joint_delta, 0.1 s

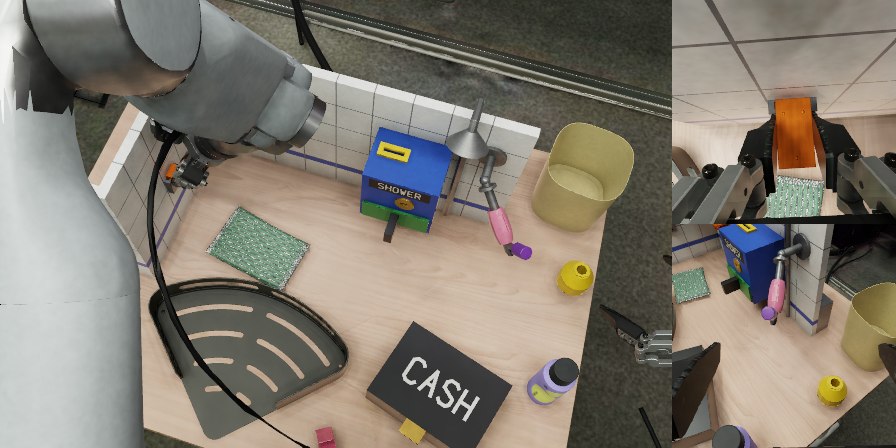R joints -67 30 27 116 43 -29 -36, 454 -143 252, 50 71 -50, 82 -57 0, 100. L joints -57 -73 144 -89 126 -32 -35, 472 440 128, -1 49 -87, 100 1 -1, 22. Camera 83 78 994, 41 14 -90, 32 -95 0

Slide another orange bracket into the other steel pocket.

L502499499501499499501511
